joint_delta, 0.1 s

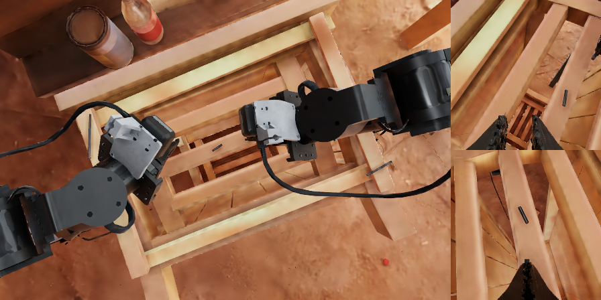R joints 87 83 93 -54 4 7, 33 -49 311, 11 71 -69, 98 -19 -4, 3. L joints -87 80 97 -62 -18 -21, 70 86 343, 34 -67 -66, -87 -49 6, 20. Camera 0 3 811, 6 0 -100, -32 -95 -2

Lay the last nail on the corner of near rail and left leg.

R499489503482504502497 L489541498585595601501
